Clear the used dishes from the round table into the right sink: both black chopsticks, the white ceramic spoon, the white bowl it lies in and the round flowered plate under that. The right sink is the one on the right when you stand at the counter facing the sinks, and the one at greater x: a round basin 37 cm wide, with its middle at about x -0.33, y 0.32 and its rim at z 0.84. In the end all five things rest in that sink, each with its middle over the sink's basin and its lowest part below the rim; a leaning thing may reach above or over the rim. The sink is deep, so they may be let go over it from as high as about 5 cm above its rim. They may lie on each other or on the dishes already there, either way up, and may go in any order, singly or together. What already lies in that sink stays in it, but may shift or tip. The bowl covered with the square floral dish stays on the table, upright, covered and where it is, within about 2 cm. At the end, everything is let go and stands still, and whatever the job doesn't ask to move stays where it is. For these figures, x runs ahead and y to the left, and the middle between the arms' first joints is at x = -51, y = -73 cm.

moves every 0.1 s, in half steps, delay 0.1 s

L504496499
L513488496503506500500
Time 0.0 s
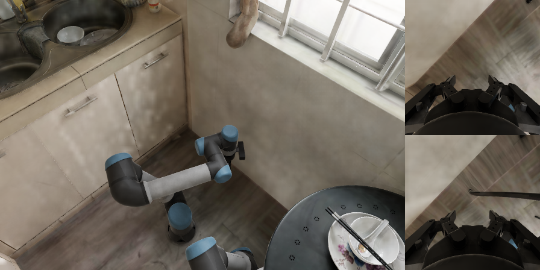C554 R616849360499600501506501400085 L529851447500600498504498400085

L527472488507514499500
L546454478511524500500
L563434467517534500500
L582412452521544499500
L596392438527554496500
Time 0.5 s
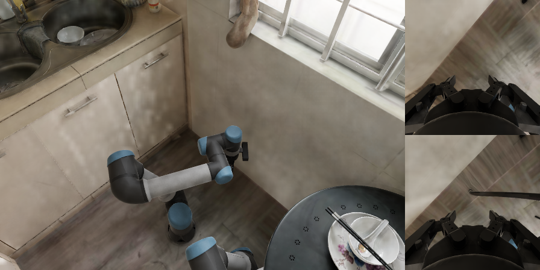C554 R616849360499600501506501400085 L536844444500600504493504400085

L609372420531562495500
L615354400534570492500
L620338379538574488500
L617324359538580485500
L611310341539584480500
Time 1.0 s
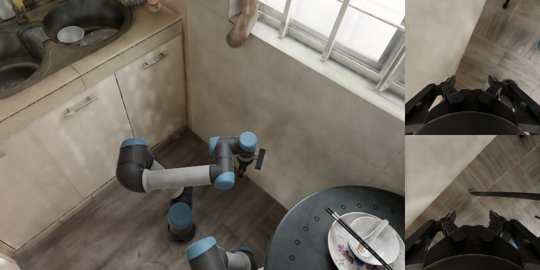C554 R616849360499600501506501400085 L551826432507598518464519409085

L582352371530566482500
L572346361530568479500
L562338348530570477500
L554318328530576471500
L539354359523562478500
